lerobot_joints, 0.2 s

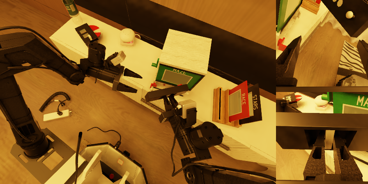R joints 39 98 -34 -75 11 -12, 377 -33 482, 65 75 -14, 74 -66 -12, 10. L joints -19 92 -41 -49 -51 3, 366 92 467, 30 -94 -17, -83 -35 44, 81. Camera 183 -33 919, 32 21 -92, 54 -84 0
{"right_j1.pos": 38.6, "right_j2.pos": 98.1, "right_j3.pos": -34.4, "right_j4.pos": -75.0, "right_j5.pos": 10.6, "right_j6.pos": -11.6, "right_grip.pos": 10, "left_j1.pos": -18.8, "left_j2.pos": 92.2, "left_j3.pos": -40.9, "left_j4.pos": -48.9, "left_j5.pos": -50.8, "left_j6.pos": 2.7, "left_grip.pos": 81}

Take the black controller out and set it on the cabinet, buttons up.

{"right_j1.pos": 38.6, "right_j2.pos": 98.1, "right_j3.pos": -34.4, "right_j4.pos": -75.0, "right_j5.pos": 10.6, "right_j6.pos": -11.6, "right_grip.pos": 0, "left_j1.pos": -21.1, "left_j2.pos": 90.6, "left_j3.pos": -39.5, "left_j4.pos": -47.9, "left_j5.pos": -49.7, "left_j6.pos": -6.6, "left_grip.pos": 81}
